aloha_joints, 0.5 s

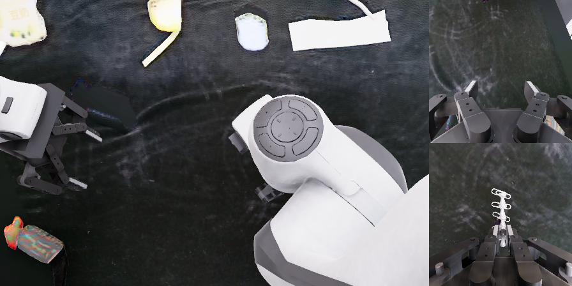R joints 15 -2 2 -157 -35 159 -35, 401 -133 108, 19 -16 -97, 61 -75 25, 10. L joints -10 -7 14 -151 -41 132 93, 397 191 155, -3 -51 -86, -98 19 -7, 66. Camera 129 -17 870, 39 2 -92, 4 -100 0
[-0.178, -0.114, 0.252, -2.640, -0.709, 2.308, 1.616, 0.77, 0.265, -0.043, 0.027, -2.741, -0.616, 2.771, -0.611, 0.11]

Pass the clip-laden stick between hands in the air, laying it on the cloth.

[-0.180, 0.242, 0.237, -2.319, -1.196, 2.008, 1.705, 0.74, 0.264, 0.182, 0.164, -2.439, -0.378, 2.780, -1.502, 0.00]
